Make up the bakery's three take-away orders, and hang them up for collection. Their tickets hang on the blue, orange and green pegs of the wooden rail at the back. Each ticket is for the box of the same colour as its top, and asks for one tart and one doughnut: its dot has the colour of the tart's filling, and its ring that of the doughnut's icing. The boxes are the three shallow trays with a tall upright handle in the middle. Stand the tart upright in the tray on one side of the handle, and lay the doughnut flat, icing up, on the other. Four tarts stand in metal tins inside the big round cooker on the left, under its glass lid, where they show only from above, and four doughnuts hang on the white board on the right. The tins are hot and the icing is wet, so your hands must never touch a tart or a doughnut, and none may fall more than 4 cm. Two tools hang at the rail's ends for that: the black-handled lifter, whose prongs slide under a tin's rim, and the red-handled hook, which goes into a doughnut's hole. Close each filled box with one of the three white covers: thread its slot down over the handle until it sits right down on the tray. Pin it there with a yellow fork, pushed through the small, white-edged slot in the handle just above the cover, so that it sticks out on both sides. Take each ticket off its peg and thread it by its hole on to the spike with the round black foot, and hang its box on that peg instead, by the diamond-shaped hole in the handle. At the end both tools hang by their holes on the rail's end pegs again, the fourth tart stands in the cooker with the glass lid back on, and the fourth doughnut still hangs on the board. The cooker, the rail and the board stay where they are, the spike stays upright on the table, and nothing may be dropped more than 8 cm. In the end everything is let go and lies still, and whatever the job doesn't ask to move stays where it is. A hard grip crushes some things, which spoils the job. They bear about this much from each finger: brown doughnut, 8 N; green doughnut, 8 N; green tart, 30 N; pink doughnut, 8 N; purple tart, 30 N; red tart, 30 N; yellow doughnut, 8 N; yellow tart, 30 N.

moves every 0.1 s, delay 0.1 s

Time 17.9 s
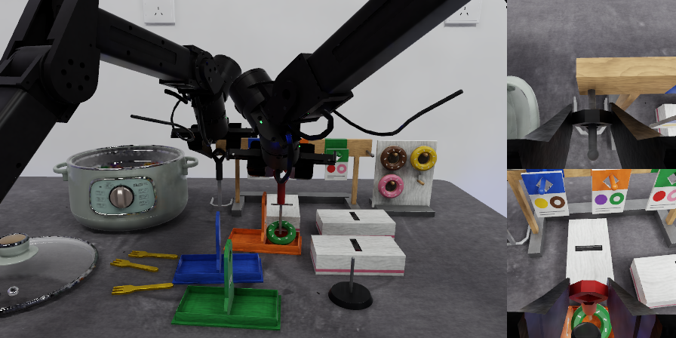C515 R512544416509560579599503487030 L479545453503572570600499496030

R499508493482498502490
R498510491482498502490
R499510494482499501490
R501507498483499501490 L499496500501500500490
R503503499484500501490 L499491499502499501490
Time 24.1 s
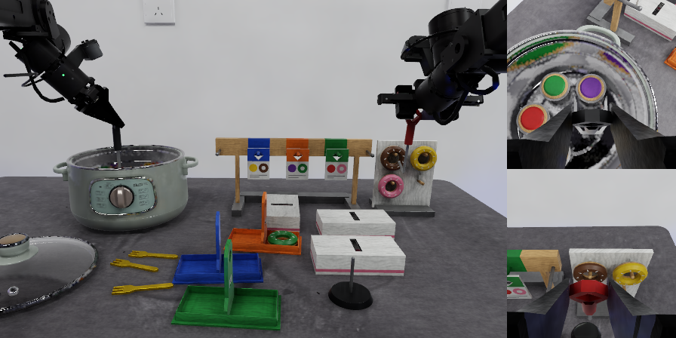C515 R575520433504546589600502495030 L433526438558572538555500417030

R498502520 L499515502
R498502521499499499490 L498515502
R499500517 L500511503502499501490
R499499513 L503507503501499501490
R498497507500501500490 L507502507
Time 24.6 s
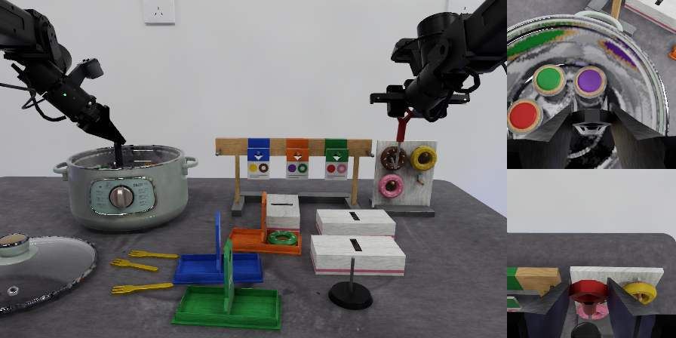C515 R574520442503546589600501496030 L433534438559571538555500416030

R497496504 L510500509
R498493501 L513500512
R500491500 L515500513
R501490499 L513499510
R501489499 L509499507499499500490
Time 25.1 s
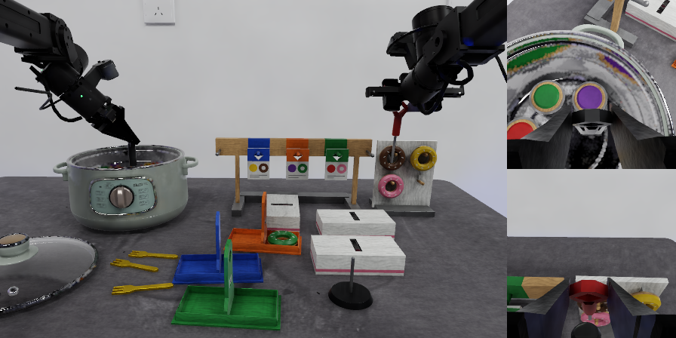C515 R572517443502546589600501497030 L439535441559571538554500416030

R503492495 L503499504
R505494491
R506495485502501501490
R507496481503501501490
R504497476507502500490
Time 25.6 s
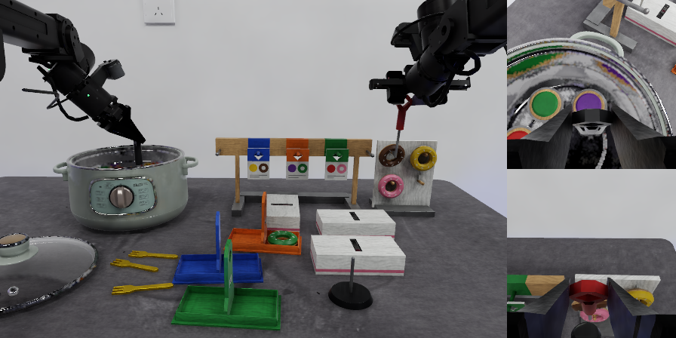C515 R573514439503546589600501496030 L441534442559571538554500416030

R500498474510502500490
R497500470515502500490
R496499467518502500490
R496497466520502500490
R496494466521502500490
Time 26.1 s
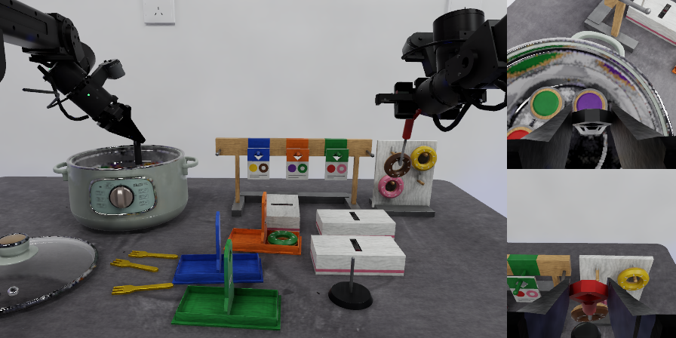C515 R571516424503530595600501496030 L441534442559571538555500416030

R493499467511502500490
R491505468500502501490
R485507470495502501490
R481511471492501501490
R476509474492501501490
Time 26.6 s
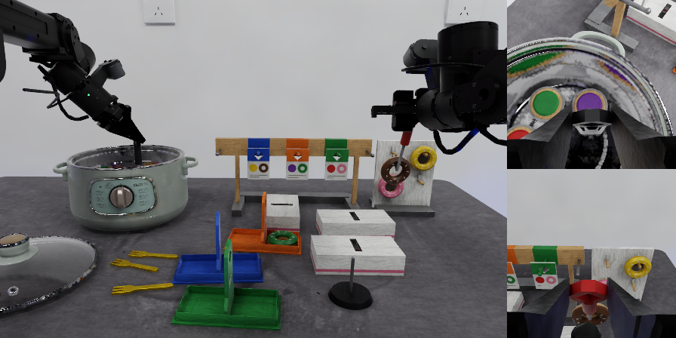C515 R563517409503522598600501496030 L441534442559572538555500416030

R475508476492501501490
R475508479492502501490
R475505480493502501490
R473505481493502501490
R473506482493502500490
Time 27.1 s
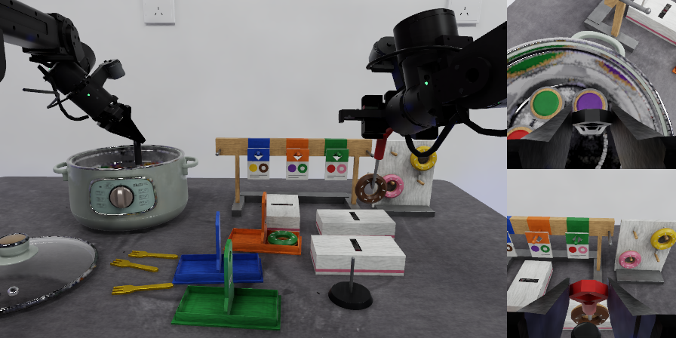C515 R548520399501534594600501499030 L441534442559572538555500416030

R473506483493502500490
R473505484493502500490
R472505484493502500490
R471505484493501500490
R471506484494501500490
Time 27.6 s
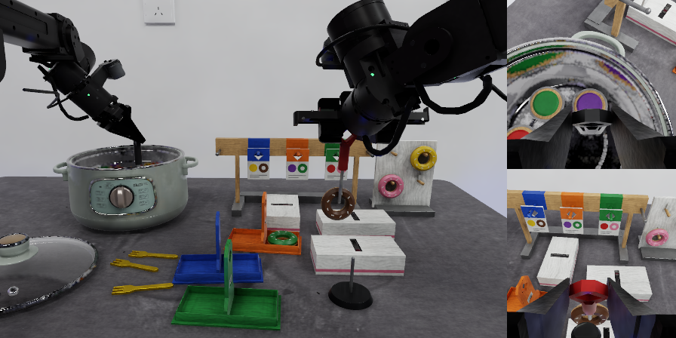C515 R532523392499545589600501501030 L441534442559572538555500416030

R472505484494502501490
R472505485494502501490
R472504485495502500490
R472505485495502500490
R472505485495502500490
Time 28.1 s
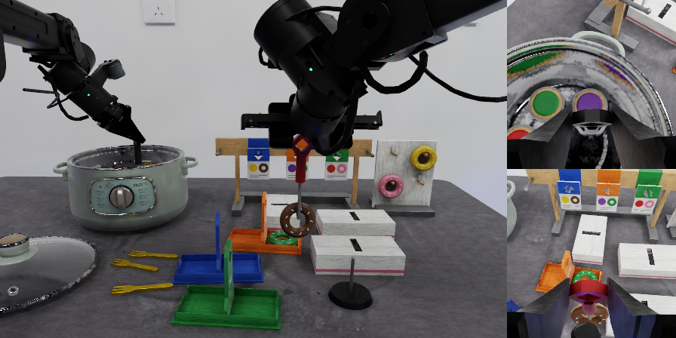C515 R514526385496554584600502504030 L441534442559572538555500416030

R474504487496502499490
R479503489498502499490
R485502492499503499490
R495500496500503499490
R496500498
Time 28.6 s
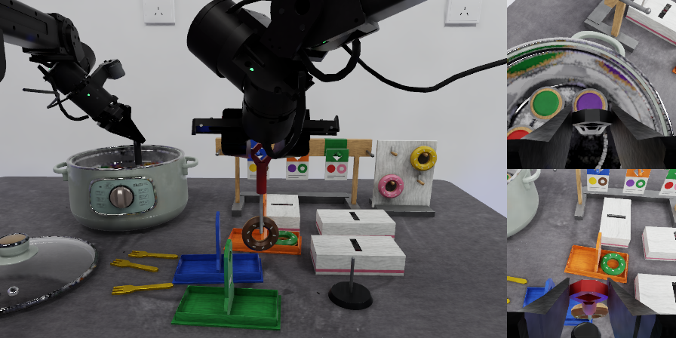C515 R501528379495560580600502504030 L441534442559572538555500416030

R495499498501502500490
R493500497500501500490
R495499498
R496500498
R497500498
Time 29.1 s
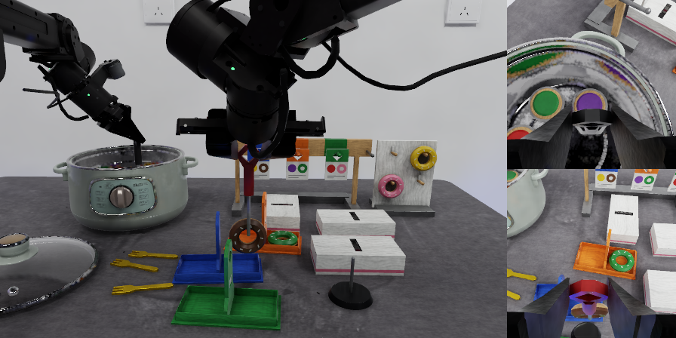C515 R497528378495560580600503505030 L441534442559572538555500416030

R497499498501501499490
R497499499
hold
R502499501
R504498501
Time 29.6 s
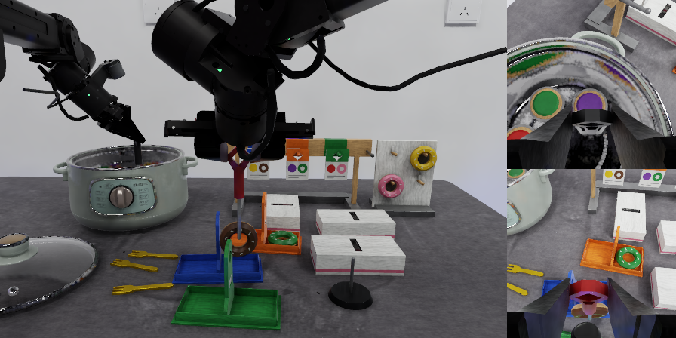C515 R494529377494561579600503506030 L441534442559572538555500416030

R504498502
R504499502
R504498502
R504499501
R502500501
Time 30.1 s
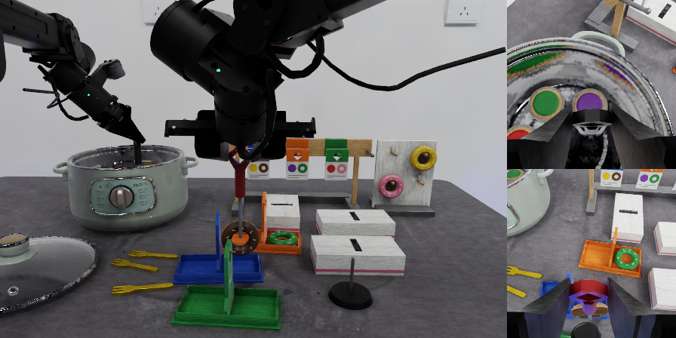C515 R494528377495560580600502505030 L441534442559572538555500416030

hold
hold
hold
R498515504494500501490 L500495498
R496529508489500501490 L501489496499500500490
R497531503496500501490 L500484495499501499490
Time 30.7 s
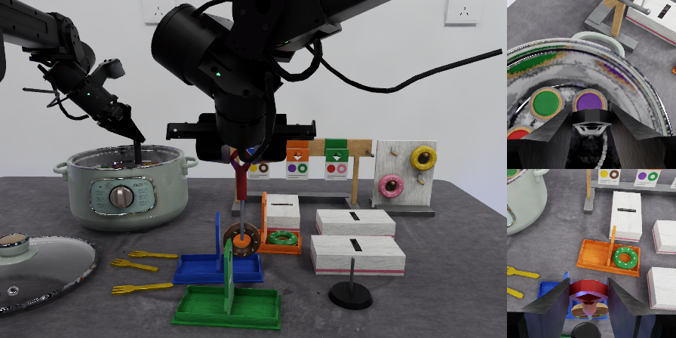C515 R495531378496563578600502503030 L441533442558572538555500416030

R498522495507500501490 L499483494500501498490
R498511495515500500490 L494478491501501496490
R499501501518500501490 L489468489503502496490
R497499505515499502490 L489461483503502497490
R495501506512498502490 L492462477
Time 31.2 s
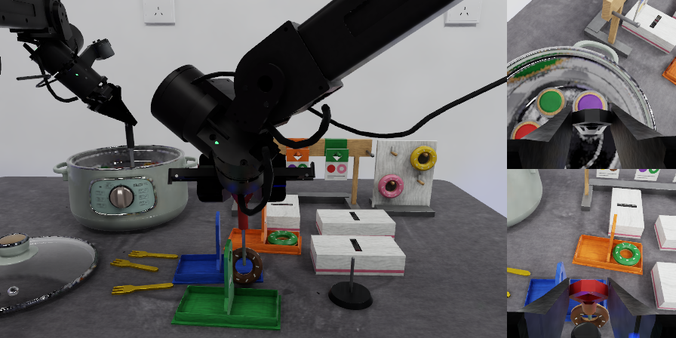C515 R495540377497552585600500503030 L437523440560570539555499417030

R494503506509498502490 L494468476
R493510514501498500490 L499470474500501499490
R492514522493497499490 L503471471
R493513529487497500490 L512474472501500500490
R494510530485498500490 L518480475
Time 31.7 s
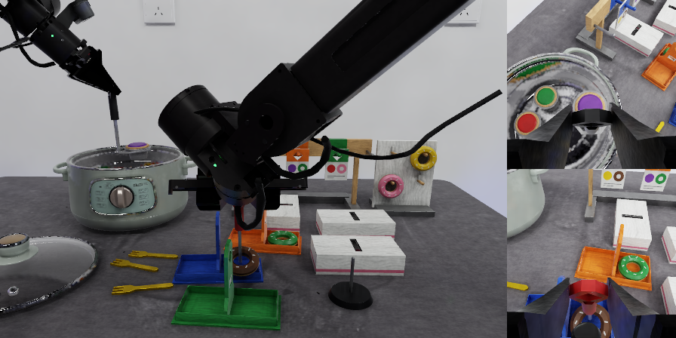C515 R493544385496549587600501505030 L435509429560569539555500417030

R495505524484499500490 L526488479501502500490
R497503517483499500490 L529493482501503500490
R499504503482498499490 L531501486501504501490
R500506493481499499490 L532505488501504501490
R500509490481498498490 L533509491501504500490
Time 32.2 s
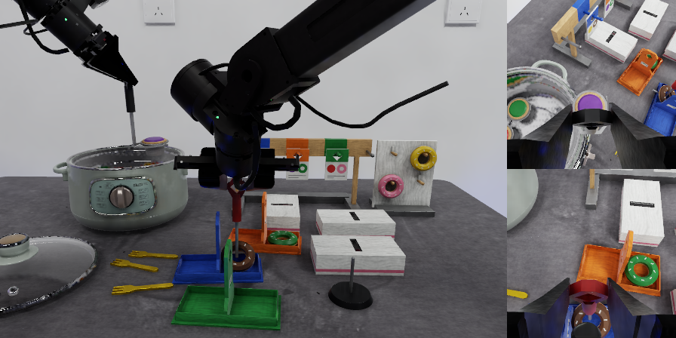C515 R492545394495568573600503504030 L448506419561570536551500414030

R500510493482499498490 L532511493501504500490
R502506499484499498490 L532513495501503500490
R503502501485500499490 L531514496501503500490
R504496494491500499490 L531516496501503500490
R504494485496500499490 L530517497502503500490
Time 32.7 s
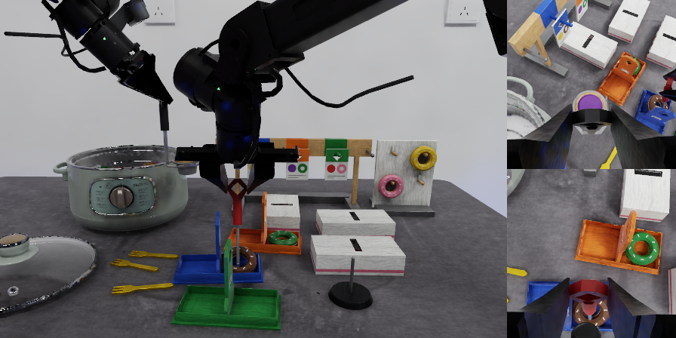C515 R493546394497583555600502503030 L463514414563571531545499411030

R502489481500500499490 L529517498
R503484484503500500490 L529517499502502500490
R505482488505500500490 L528518499
R506481489506500500490 L528520499501502499490
R512479495507500500490 L528521498501502499490
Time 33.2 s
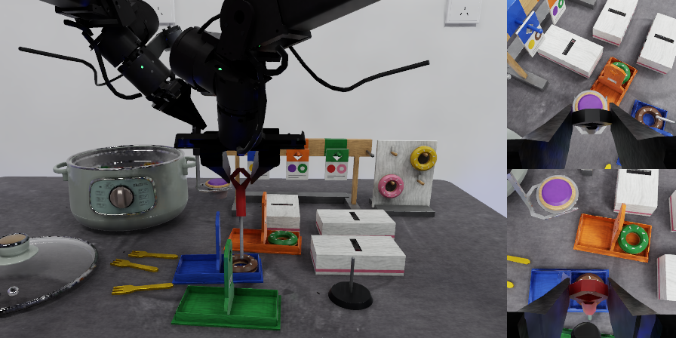C515 R494539387497581558600501503030 L478524411563572528541500409030

R518478501507500501490 L528520497501503499490
R525481509507500501490 L517511498
R529485514507500501490 L506502500
R531490517507500500490 L499497502
R530493519507499500490 L499497502
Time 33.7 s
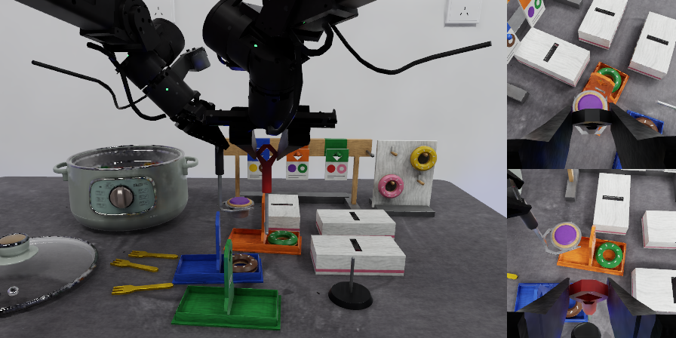C515 R505530389497575567600502501030 L486531410565572526538499407030

R529495520507499500490 L499498501
R528496520507499501490 L499498501
R527497520506498501490 L500498501
R526498521506498502490 L500498501
R526498522506498501490
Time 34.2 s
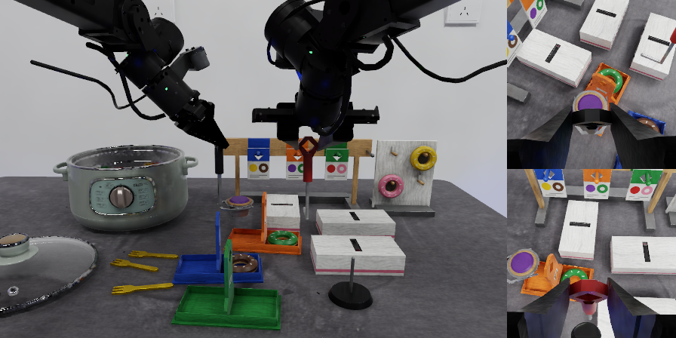C515 R522529398500567574600501499030 L486531410565572526538500408030

R526498522507498501490
R526498522507498501490
R526498523507497501490
R518498518505497502490
R518499518505497501490
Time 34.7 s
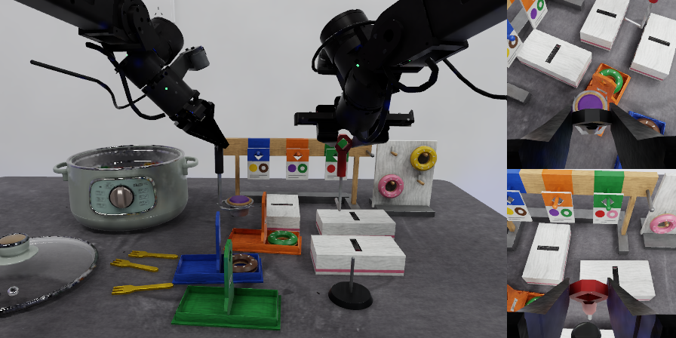C515 R537529407501560580600501498030 L486530410565571526538500408030

R521500520506497501490
R526501522506498501490
R525501523506497501490
R524502523506497501490
R524502523506497501490
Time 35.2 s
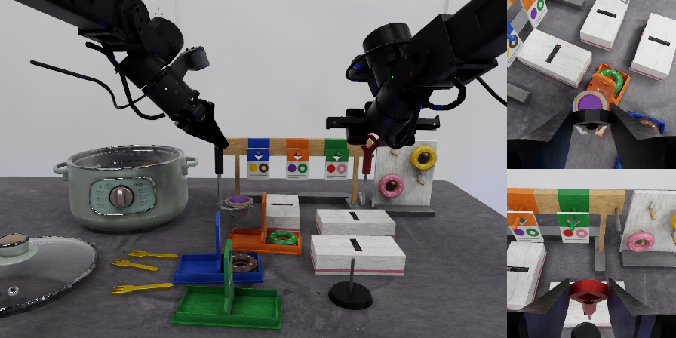C515 R551530416502554584600501497030 L486530410565571527538500408030

R524502523506497501490
R525502524506497501490
R523502523506497501490
R512500515504497500490
R509499512504497500490
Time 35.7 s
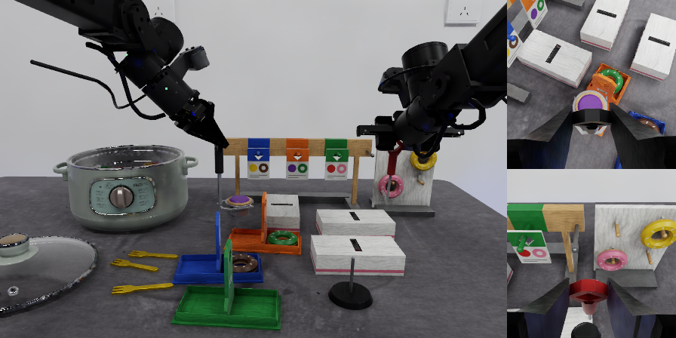C515 R565534425503549587600502495030 L486530410565571527538500408030

R509499511503498501490
R512500511503499501490
R508499510503498500490
R505498509503497500490
R503498508502498500490
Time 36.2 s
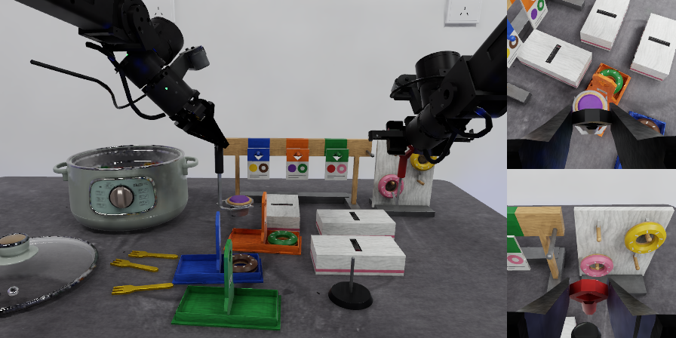C515 R572536429505548588600501494030 L486530410565571527538500408030

R502497507502498501490
R502497506502498501490
R503498506502498501490
R503498506503498500490
R500497505502497500490
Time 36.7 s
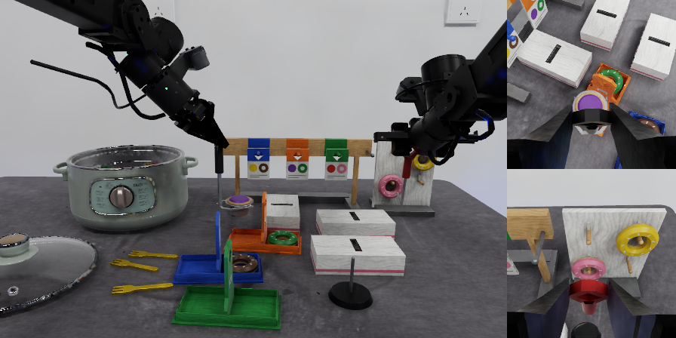C515 R575537431506548588600501493030 L486530410565571527538500408030

R498496504502497500490
R496497502502497501490
R496497502502497501490
R496497502501497501490
R497498501
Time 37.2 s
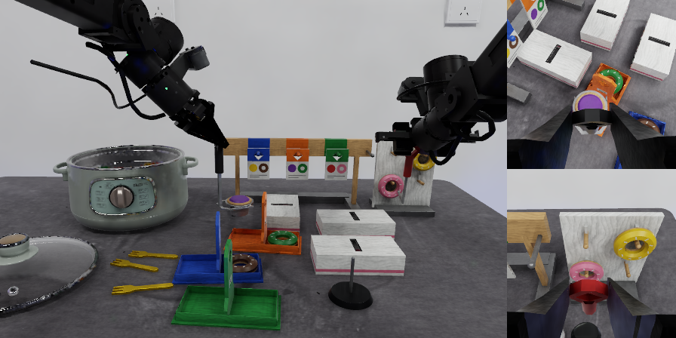C515 R575536432505547588600501493030 L486530410565571527538500408030

R498498501
hold
hold
hold
hold
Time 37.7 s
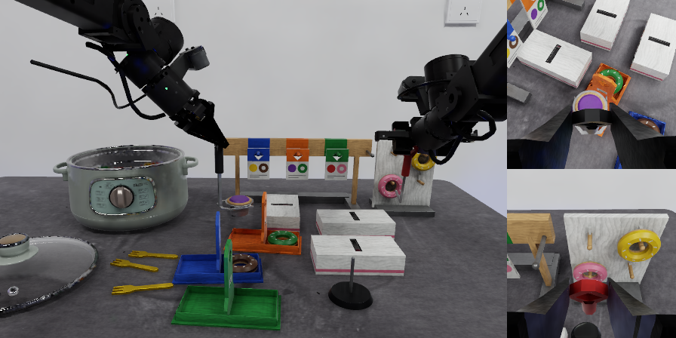C515 R575536432503546589600502495030 L486530410565571527538500408030

hold
R498501508 L502507500500499501490
R497502516 L504513501
R497503520 L507523499500499502490
R496502521 L508529499499499503490
R497500517 L508527500498500505490
R498500512 L507521501498500505490
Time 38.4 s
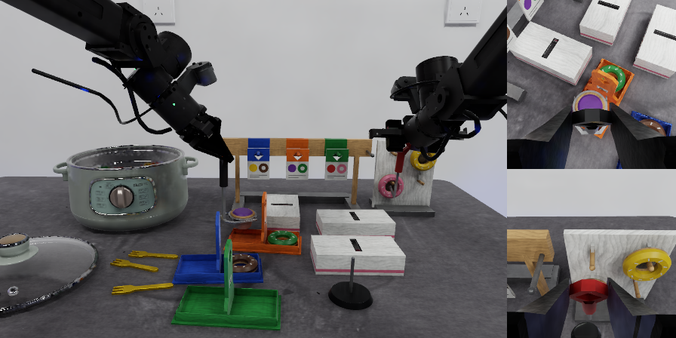C515 R574536440503546589600502496030 L488538410562573527539501408030

R497498507 L506518500498500504490
R496497503 L506516500497500503490
R496494500 L503510500
R497491499 L501505499
R499489499 L500503499
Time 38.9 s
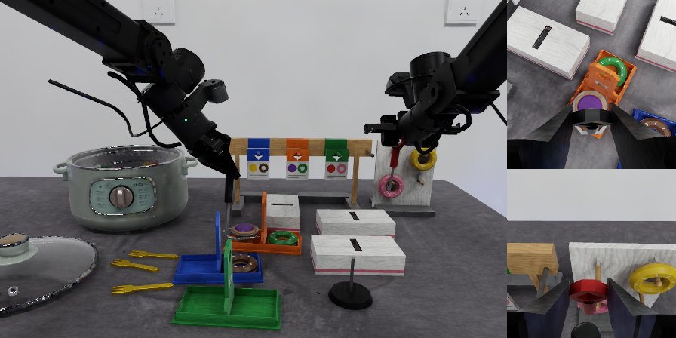C515 R573534443502546589600502497030 L490544410559577525539500408030

R499488499 L500504498
R501493495 L500504498
R503496491 L500503498
R503497484501501500490 L500503498
R504497480502501500490 L500503499
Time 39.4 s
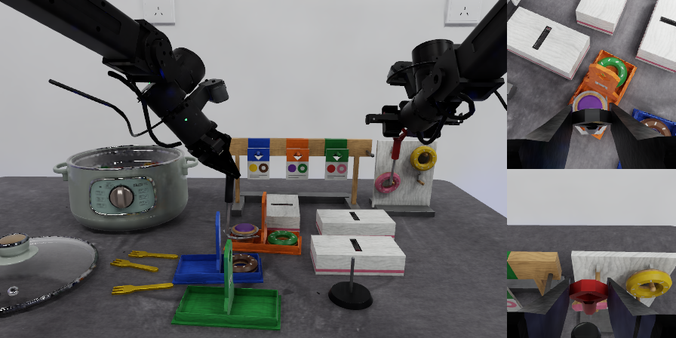C515 R573530441502546589600502497030 L490544410559577525539500408030

R502497475507501500490 L500503499
R500499472511502499490 L500502499
R496501469515502499490
R493499467518501499490
R493497469519501500490
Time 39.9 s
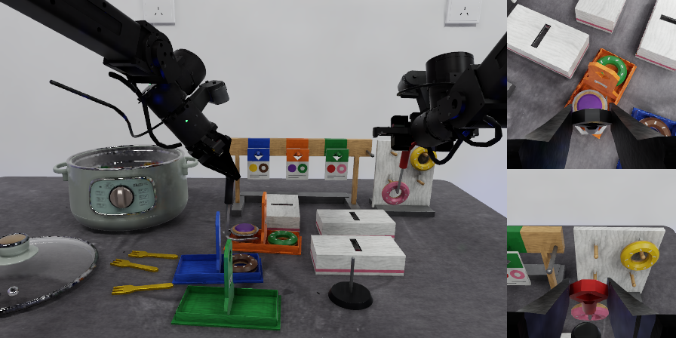C515 R572532427503535594600501496030 L490544410558577525539500408030

R494495472518501500490
R496495479513501500490
R498494486508501500490
R494492483503502500490
R490492478499503500490
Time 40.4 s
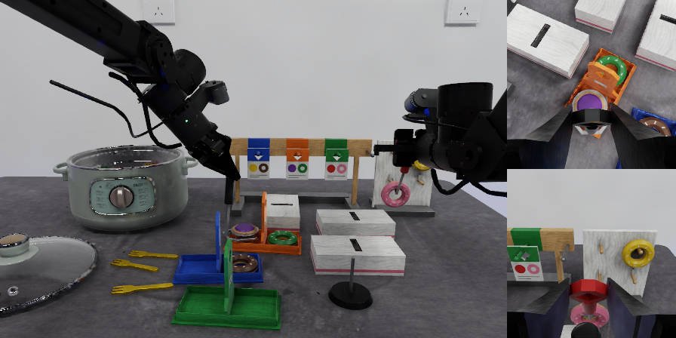C515 R569531416504516599600501496030 L490545410558577525539500408030

R485491474498502500490
R482493471498502501490
R480494470
R480494471
R480496471498502501490
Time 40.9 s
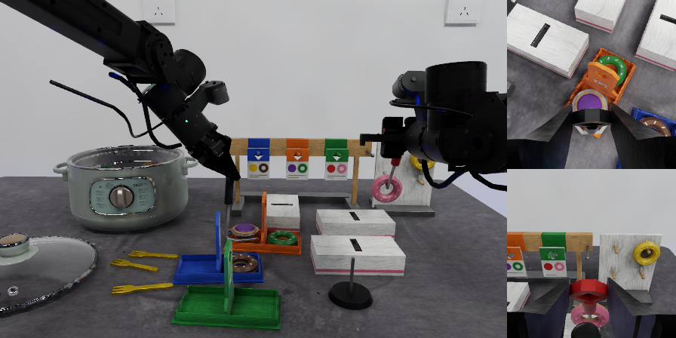C515 R559525404504516599600501496030 L490545410558577525539500408030

R479497471497503501490
R479498471495503501490
R480498472493503501490
R479499472492503500490
R478501471491503500490
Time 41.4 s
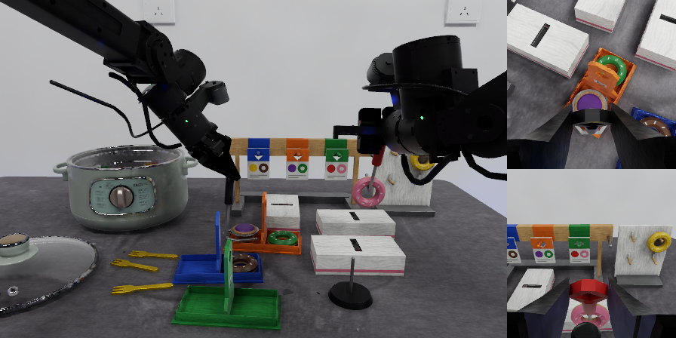C515 R546521391504521598600503495030 L490545410558577525539500408030

R481503473492504500490
R481503474492504500490
R480504473491504500490
R479504472491503500490
R480506472491503500490
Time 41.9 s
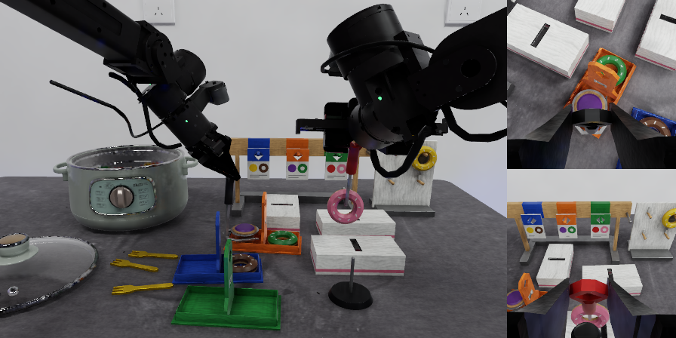C515 R533522380504534594600502494030 L490545410558577525539500408030

R479506473491503500490
R479506473491503500490
R479506473492503500490
R480505473492503500490
R480505474492503500490
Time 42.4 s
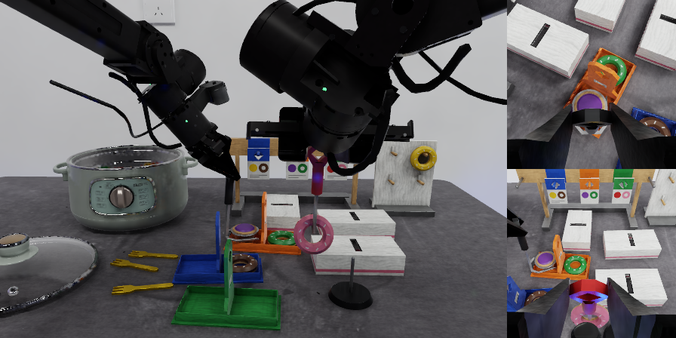C515 R518525368504549587600502494030 L490545410558577525539500408030

R480505474493503500490
R481506475494502500490
R484505478496502499490
R488503483497502499490
R491501487
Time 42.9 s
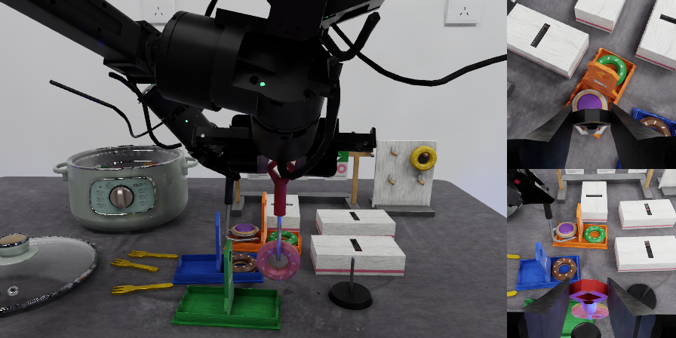C515 R506528357504559581600503492030 L490545410558577525539500408030

R493500490
R495499492500501499490
R496499494
R497499495
R498500495
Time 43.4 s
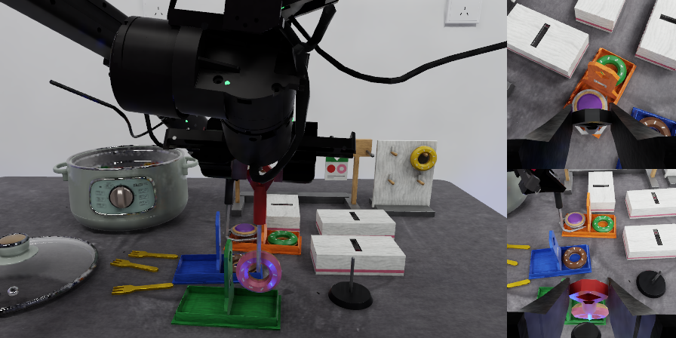C515 R501528353504561579600504491030 L490545410558577525539500408030

R499499495500500498490
R498499496
R499499497
R502499498
R504498499
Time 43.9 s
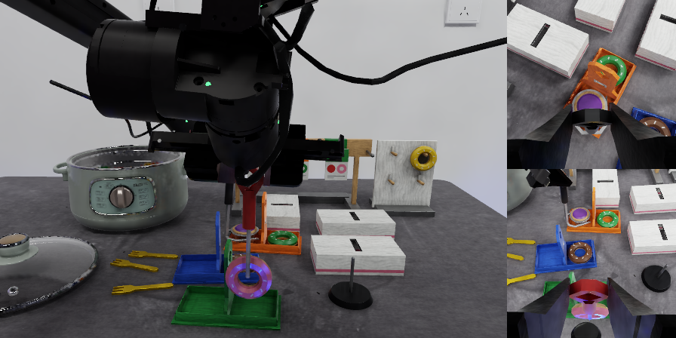C515 R498529351504562579600504492030 L490545410558577525539500408030

R504498500
R504498500
R504498500
R503498500
R502498501
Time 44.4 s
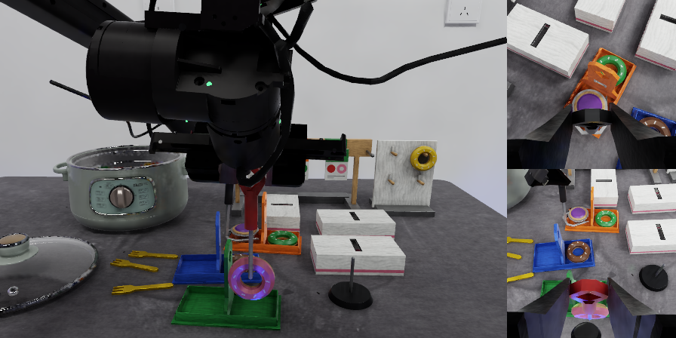C515 R499529351505562579600503491030 L490545410558577525539500408030

R501498501
hold
hold
hold
hold
